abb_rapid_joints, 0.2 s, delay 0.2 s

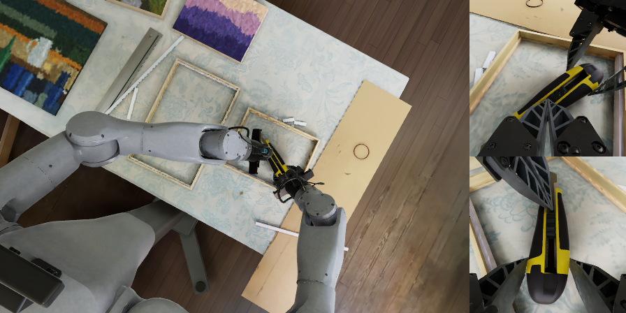R joints -33 -18 -4 -76 46 2 41, 401 -324 16, 27 50 -82, 87 -49 -1, 47. L joints 38 -95 -7 -59 -50 39 -2, 430 -258 33, 28 -58 -77, -91 -41 -2, 0. Camera 323 -180 960, 5 2 -100, 48 -87 0
T_ROB_R: MoveAbsJ [-33.3,-18.4,-4.2,-76.2,45.9,1.6,41.4], vmax, fine, tool0;
T_ROB_R: g_MoveTo 46.9;
T_ROB_L: MoveAbsJ [38.1,-94.8,-7.4,-58.6,-49.7,38.9,-1.6], vmax, fine, tool0;
T_ROB_L: g_MoveTo 0.0;

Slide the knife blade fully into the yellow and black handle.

T_ROB_R: MoveAbsJ [-33.4,-18.5,-4.2,-76.4,46.0,1.6,41.2], vmax, fine, tool0;
T_ROB_R: g_MoveTo 2.1;
T_ROB_L: MoveAbsJ [38.8,-96.7,-7.4,-57.9,-50.1,39.5,-1.4], vmax, fine, tool0;
